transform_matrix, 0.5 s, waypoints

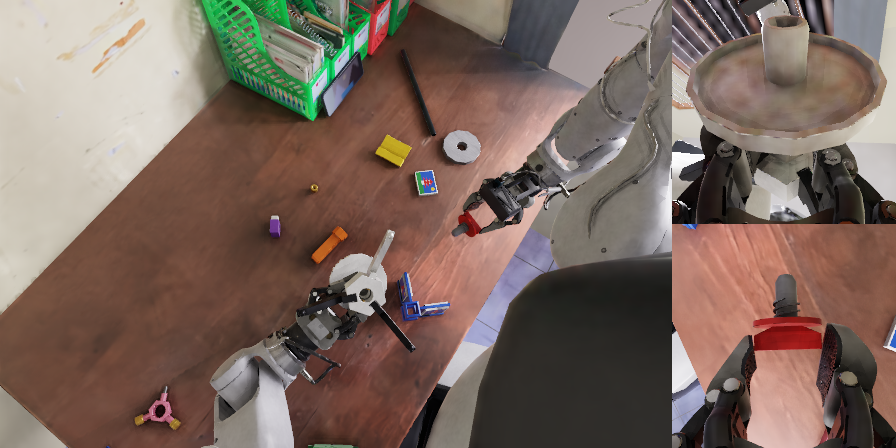R 77 -417 77, 46 53 -71, 76 -65 0, 47. L 247 -186 188, -51 -83 22, 84 -42 36, 28. Camera 229 -14 903, 12 -34 -93, -94 -34 0
right matrix: 0.461 0.756 0.464 0.077 0.537 -0.654 0.533 -0.417 0.707 0.003 -0.708 0.077; gripper: 0.047
left matrix: 0.206 0.836 -0.508 0.247 -0.365 -0.416 -0.833 -0.186 -0.908 0.357 0.220 0.188; gripper: 0.028

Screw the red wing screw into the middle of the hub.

right matrix: 0.464 0.757 0.460 0.076 0.538 -0.653 0.533 -0.418 0.704 0.001 -0.710 0.077; gripper: 0.003
left matrix: 0.206 0.835 -0.510 0.246 -0.369 -0.416 -0.831 -0.187 -0.906 0.359 0.223 0.260; gripper: 0.000
